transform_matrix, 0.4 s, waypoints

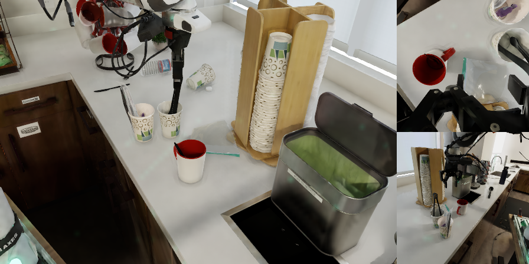R 575 22 271, -3 3 -100, 70 71 1, 60. Camera -33 -613 749, 59 53 -61, 68 -73 1
matrix: -0.710 0.704 -0.026 0.575 0.703 0.710 0.033 0.022 0.042 0.005 -0.999 0.271; gripper: 0.060

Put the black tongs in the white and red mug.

matrix: -0.717 0.697 -0.001 0.642 0.697 0.717 0.002 0.095 0.003 0.001 -1.000 0.273
